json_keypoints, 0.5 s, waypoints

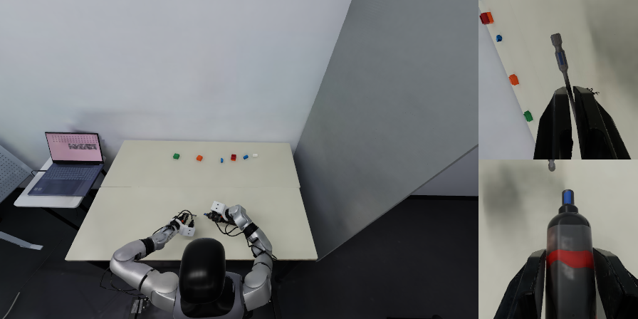R 344 22 65, 18 69 -70, 96 -28 -2, 34. L 356 162 57, 76 -31 -57, -48 32 -81, 4. Camera -77 -62 1004, 65 -4 -76, -2 -100 3
{"right": {"points": [321.8, -60.8, 148.9, 317.7, 29.2, 65.2, 369.5, 14.4, 64.1]}, "left": {"points": [265.3, 199.7, 125.7, 350.2, 165.8, 47.0, 361.8, 158.1, 66.5]}}

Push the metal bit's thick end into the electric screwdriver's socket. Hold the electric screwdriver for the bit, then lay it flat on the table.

{"right": {"points": [324.0, -40.2, 146.6, 335.1, 44.7, 61.9, 354.9, 39.4, 61.6]}, "left": {"points": [269.4, 201.9, 132.0, 358.1, 161.8, 61.1, 365.9, 154.3, 78.0]}}
